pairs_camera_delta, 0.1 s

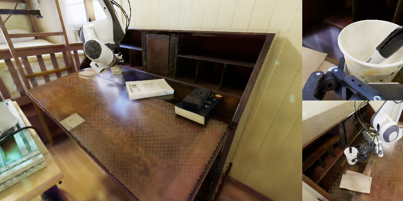R -218 -229 919, 3 -8 100, 100 3 -3, 79. Camera 292, -1 -88 -48

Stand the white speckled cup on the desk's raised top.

position x=-2 y=-22 z=-10 rotation rx=-0.9 ry=-0.3 rz=-1.6 grip=-1
